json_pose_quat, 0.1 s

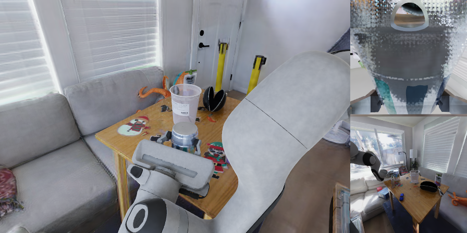R 553 236 109, 15 -89 43, 99 16 -1, 69. Camera 332 592 431, 49 -71 -52, -82 -57 1
{"arm": {"position": [0.553, 0.236, 0.109], "rotation": [0.642, 0.342, 0.409, -0.551], "gripper": 0.069}}

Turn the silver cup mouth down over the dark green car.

{"arm": {"position": [0.556, 0.241, 0.101], "rotation": [0.645, 0.346, 0.410, -0.544], "gripper": 0.067}}
